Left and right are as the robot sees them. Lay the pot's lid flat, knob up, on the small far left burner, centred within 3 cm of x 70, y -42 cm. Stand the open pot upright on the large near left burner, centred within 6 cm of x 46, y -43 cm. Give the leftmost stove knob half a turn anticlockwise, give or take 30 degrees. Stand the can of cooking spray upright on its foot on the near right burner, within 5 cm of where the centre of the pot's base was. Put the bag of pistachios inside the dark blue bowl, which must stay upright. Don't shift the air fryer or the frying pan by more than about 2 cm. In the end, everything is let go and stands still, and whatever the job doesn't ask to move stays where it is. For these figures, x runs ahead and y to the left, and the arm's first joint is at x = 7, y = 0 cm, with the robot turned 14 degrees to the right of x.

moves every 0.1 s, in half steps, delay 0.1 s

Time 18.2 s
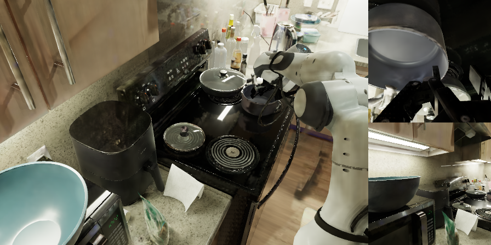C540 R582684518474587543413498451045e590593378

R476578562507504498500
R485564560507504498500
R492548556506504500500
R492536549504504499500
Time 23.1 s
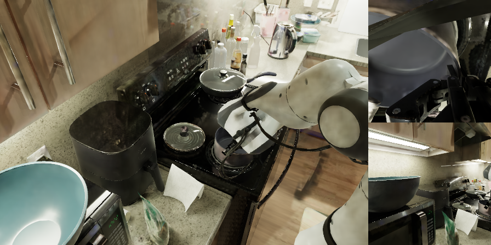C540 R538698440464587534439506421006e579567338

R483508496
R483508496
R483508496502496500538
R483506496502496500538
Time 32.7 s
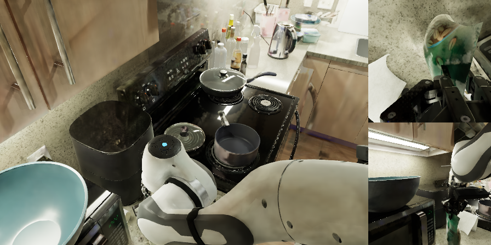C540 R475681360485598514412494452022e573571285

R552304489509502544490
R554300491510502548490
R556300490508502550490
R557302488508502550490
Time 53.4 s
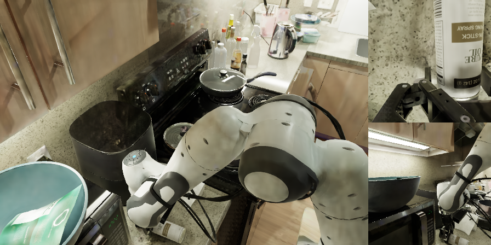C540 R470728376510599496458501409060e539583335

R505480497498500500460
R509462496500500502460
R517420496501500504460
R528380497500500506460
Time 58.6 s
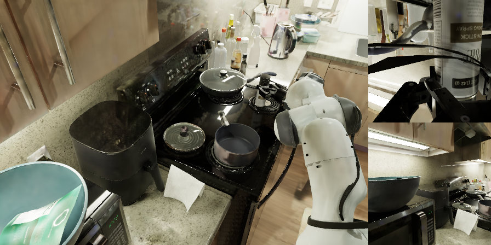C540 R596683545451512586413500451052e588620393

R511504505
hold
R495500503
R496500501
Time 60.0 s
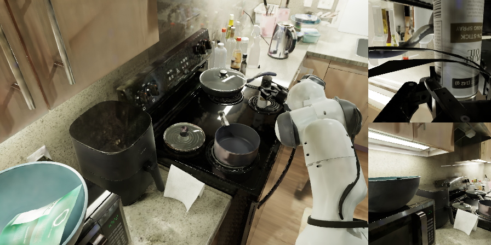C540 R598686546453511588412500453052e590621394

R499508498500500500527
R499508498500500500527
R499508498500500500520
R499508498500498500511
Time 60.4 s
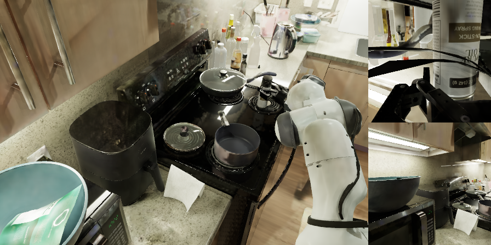C540 R598686546453511588412500453072e590622394

R499506498
R506496485
R513486472
R523468442500498502500
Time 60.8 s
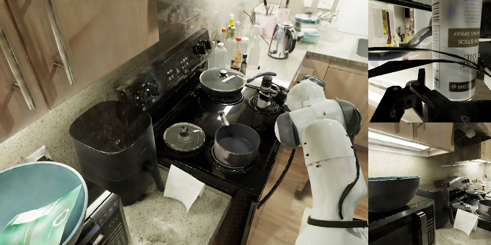C540 R598687546453511588412501453079e590621394

R532450415497498505500
R508424388486494515500
R478406368476490523500
R431394357464486534500
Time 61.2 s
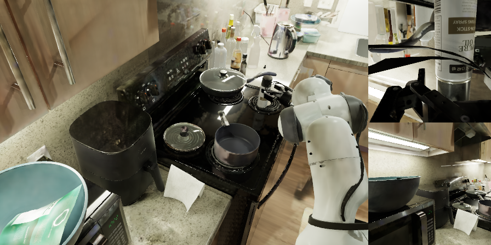C540 R602683539453511587412498452079e590614391

R395390352454484542500
R367396348446482550500
R357404348441484555500
R354422353433490559500
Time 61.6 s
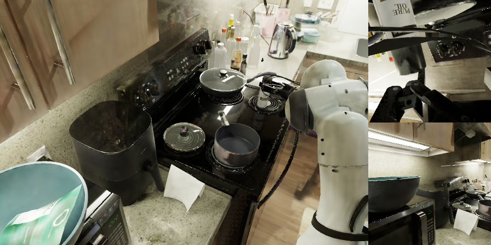C540 R590667525443516581419473449079e587595380

R353434357426494562500
R349450362419498566500
R346460368414502569500
R346472374412506570500
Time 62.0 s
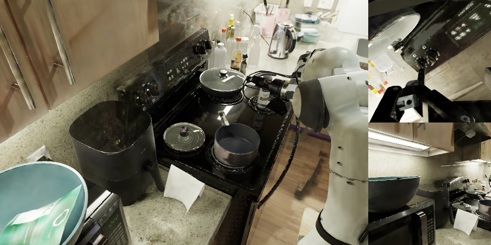C540 R568657511435522572435434462079e584581366

R349478381410508570500
R352484386408508569500
R355486391408510569500
R356490399407512567500
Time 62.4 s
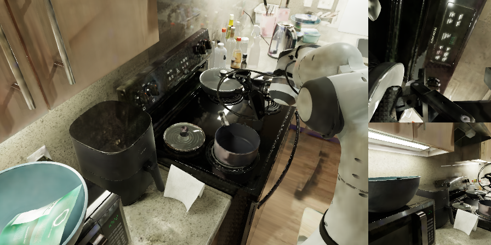C540 R543653498428526565465406498079e581575357

R355492403407512565500
R355494411407514565492
R355496420405516565492
R357500428405518565488
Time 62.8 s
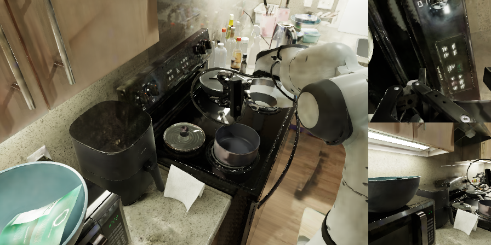C540 R520652488422527556498409541074e577573352

R358504435406520563494
R357506445404522562488
R357510455402522560493
R356514467405522558487
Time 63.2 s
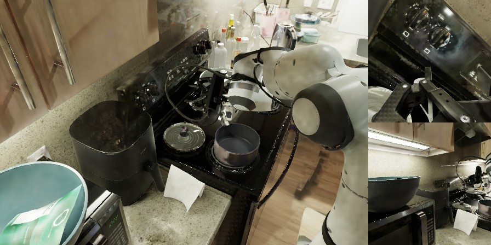C540 R497652479418526551528441576061e573573351

R358520476406522554494
R388522488423518544492
R415520495440514534500
R454514503462510521500
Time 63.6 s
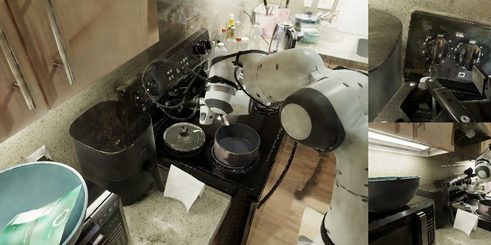C540 R476654473415525547544485588050e568575353

R480508507476508512500
R495502505486506507500
R500500502489504503500
R500500500491504502500
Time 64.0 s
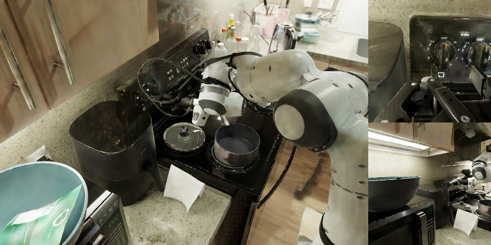C540 R472655474415524547547496588048e566577355

R499500498491502502500
R499500496494502500500
R497500495
R497500495
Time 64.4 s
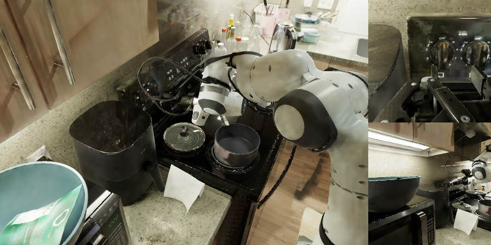C540 R472655475415525547549500587048e566577355

R499500496
hold
hold
hold
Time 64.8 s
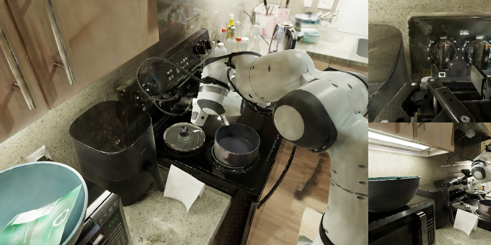C540 R472655474416525547549500587048e565578355

R491502504
R481506510
R458512520500498500495
R437522529500498500495
R427528537500500500495
R426532541
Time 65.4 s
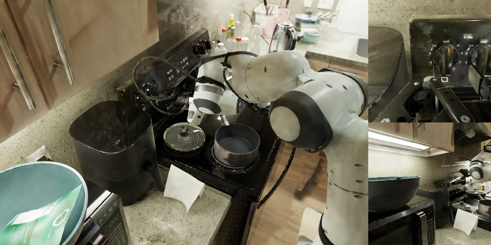C540 R467656475415525547548500588043e563579357

R440528540
R453522538
R472514530
R484508523
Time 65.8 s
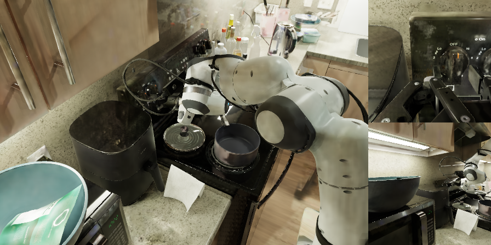C540 R459659479415526546548500588043e559584361

R492506516
R495504511
R496504507500500502460
R497504503500500502460
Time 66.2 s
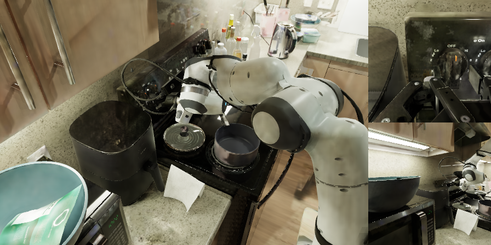C540 R457659481415526547548500588041e557586363

R500502502500500500460
R502500500500500500470
R502498499500500500479
R500498498500500500484
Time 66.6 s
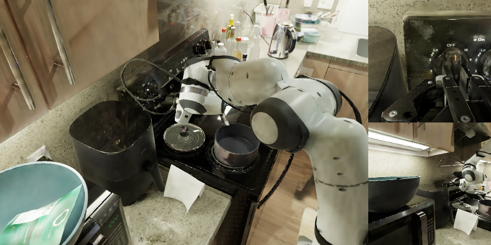C540 R457660481415526547548500587017e557587364

R500498498500500500483
R500498498500500500483
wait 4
R500498498509496496490
R500498498519494490490
R500498498545486476490
R500498498567480463490
R500498498589472450490
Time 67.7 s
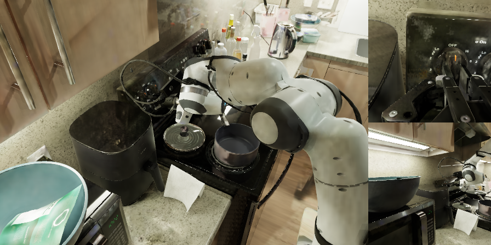C540 R457660481416526547545487588017e557587364

R501498496603468444490
R501498496612466440490
R501498496615464438490
R501498496617462437490
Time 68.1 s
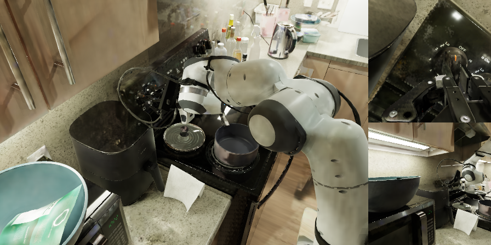C540 R457660481416527547521437574017e555587362

R501498496617462437490
R501500496617462437490
R501500496619462438490
R501500496619462438490
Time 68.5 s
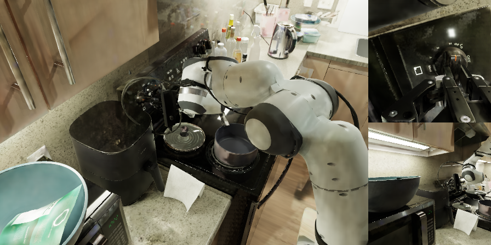C540 R457660481416527547484405528017e553587361

R501500496619462438490
R501500496617462437490
R501500496617460437490
R501500496617460437490
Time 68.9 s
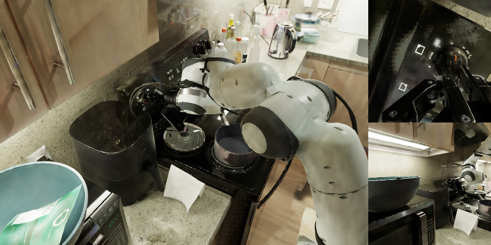C540 R457660481416528547455417468017e551587359

R501500496619460438490
R503502497612462440490
R503502497605466444490
R502502499583472457490
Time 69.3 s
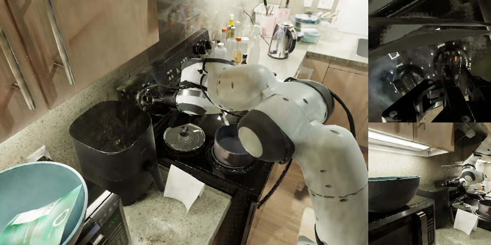C540 R457660481416528547445465424017e550587358

R502502499564478469490
R502502499540486481490
R502502499525490490490
R502500499516494496490
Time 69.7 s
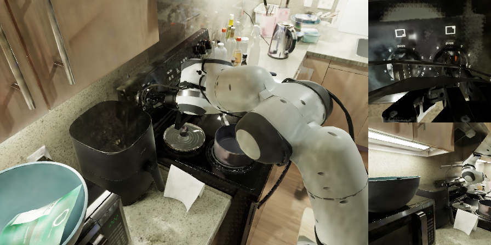C540 R457660481417528548449496414017e548587357

R502500499513494497490
R502500499511494499490
R502500499508496500490
R502502499508496500490
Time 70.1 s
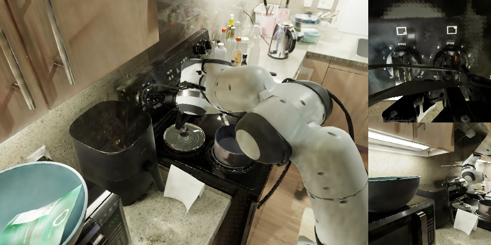C540 R457660481417528548450499413017e548587357

R502502499508496500490
R502500499508496500525
R502500499508496500525
R502500499508496500525
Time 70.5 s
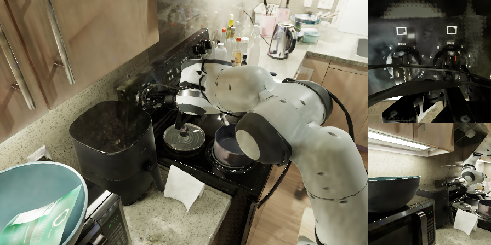C540 R457660481416528548450499413021e548587357

R504500499508496500517
R517496492506496500509
R527492484
R549486471502498499511
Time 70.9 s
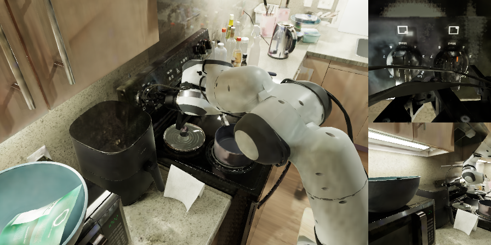C540 R457660482416526547451501413043e548587357

R567478455500500500511
R586466439500500500535
R597458428500498502526
R584458429500498502534
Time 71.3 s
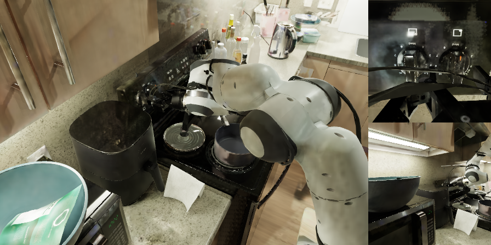C540 R465659480416526548451503413058e551584355

R571466431498496501526
R545476443498494500517
R526486453498494500509
R516492463499494498500
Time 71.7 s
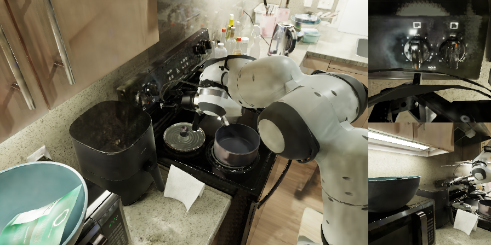C540 R473655475417525549449502414088e558578350

R510496469499494498500
R507494473500494498500
R507494473500494498500
R506492477
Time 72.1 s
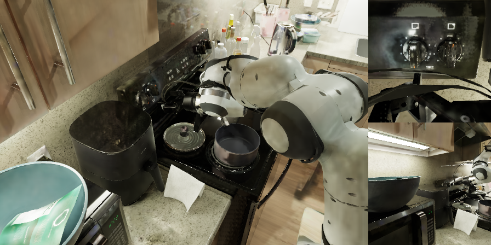C540 R474655474416526549450502413088e559577349

R506492483
R504494491
R502498499
hold
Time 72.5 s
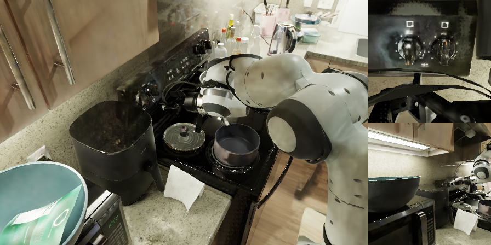C540 R475654471416526547452502412088e561575348

R499504504
R499504506
R499504506
R499504506
R499504506
R497504505
R497504503
R497504503
R497502505
R497502505
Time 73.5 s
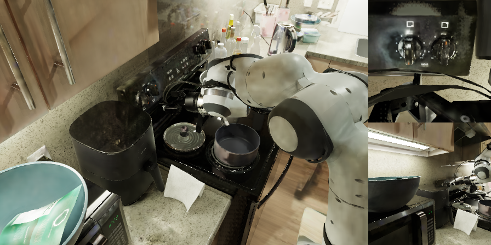C540 R475654470416526547452502412088e561575348

R497500505
R499500506
R499498504
hold
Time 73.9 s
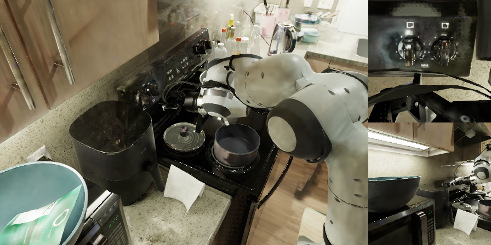C540 R475654471416526547452502412088e561575348

done
